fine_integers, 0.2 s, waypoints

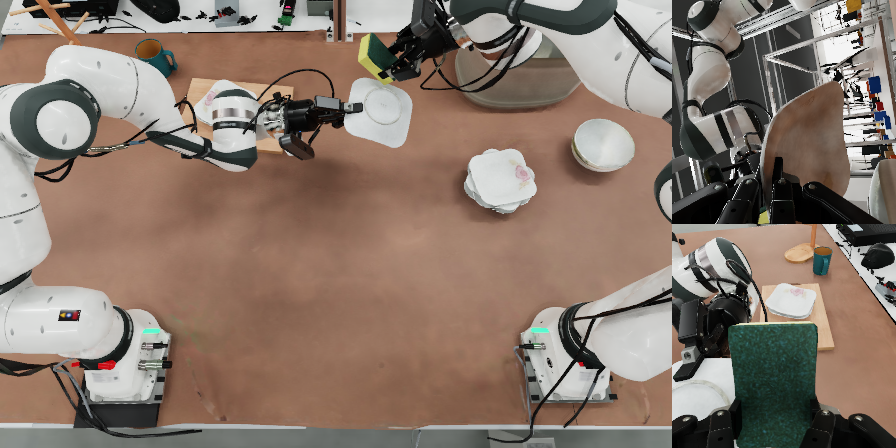R 567 -95 319, 12 72 -68, 99 -16 0, 54. L 472 -35 286, -13 -92 36, 18 -38 -91, 9. Camera -92 7 1032, 36 1 -93, 0 -100 -1
56695,-9493,31933,-18918,-16151,-8235,5375,47198,-3478,28551,3279,17029,-25245,907

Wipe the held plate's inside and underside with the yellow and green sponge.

59821,-10315,32461,-19213,-16354,-7868,1354,46622,-3232,29072,3858,16678,-25044,19
